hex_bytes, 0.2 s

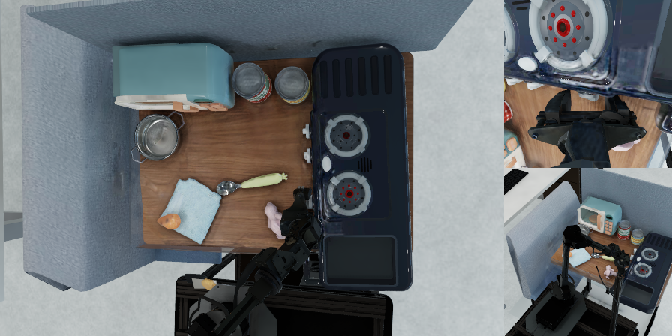R -81 867 -86, -1 93 38, 6 38 -92, 47. Camera 892, -22 98 -2, 98 22 0

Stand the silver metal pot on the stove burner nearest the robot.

7F87F97677F47EC8300DF
